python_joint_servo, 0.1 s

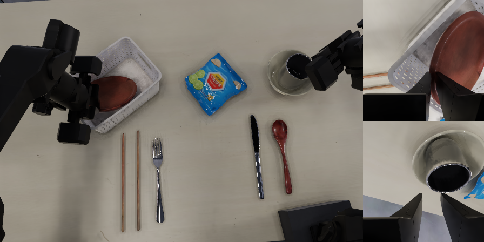R joints -20 103 68 -35 -22 135, 393 -369 135, 43 24 -87, -49 87 0, 22. L joints -18 116 90 -62 10 -92, 364 153 93, -2 -18 -98, 96 -26 3, 4. Camera 122 -5 769, 26 -4 -96, -17 -99 0
right.servo_j([-0.343, 1.791, 1.193, -0.620, -0.379, 2.352])
right.gripper.move(0.022)
left.servo_j([-0.306, 2.025, 1.576, -1.083, 0.175, -1.608])
left.gripper.move(0.004)

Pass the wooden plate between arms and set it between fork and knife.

left.servo_j([-0.304, 1.960, 1.630, -1.159, 0.184, -1.608])
left.gripper.move(0.000)
